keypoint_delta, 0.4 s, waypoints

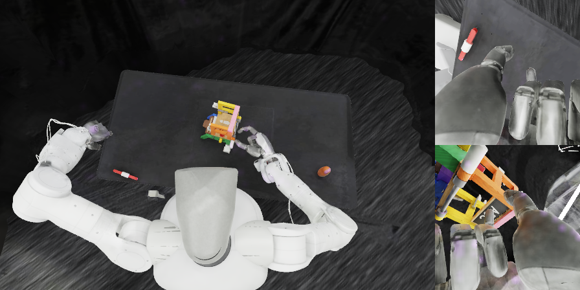R 83 1117 383, -94 18 30, -31 0 -95, 32, tips -46 -75 199, -44 -114 199, -24 -78 98, -3 -82 92, 18 -87 80. L -521 1141 373, -30 95 5, 46 10 88, 38, tips -47 70 198, -46 117 199, -25 75 101, -5 78 96, 15 80 86. Camera 1288, -1 96 30, 100 1 0

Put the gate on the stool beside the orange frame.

R500500500502500504499500496t500500500i500501500r500500500 L485596427550511441572501443t500500500i500499500l500500500
